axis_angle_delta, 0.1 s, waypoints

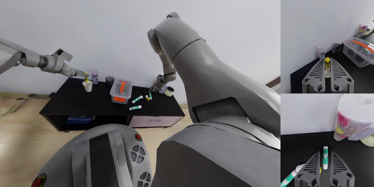R 491 -561 349, 35 -16 -92, -40 -92 0, 45. L 676 31 452, 46 -64 -61, -82 -58 -1, 21. Base. Head -32 48. Camera 44 -7 873, 56 -50 -66, -43 -86 28

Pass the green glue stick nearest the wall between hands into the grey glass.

right position: 1.0 -0.4 -2.1; rotation: 0.92 0.32 -0.22 1.2; gripper: 4.4
left position: -0.1 0.1 -2.3; rotation: -0.66 0.75 -0.06 0.7; gripper: 0.0
base: 0.0 0.0 0.0
head: 0.2 -0.2
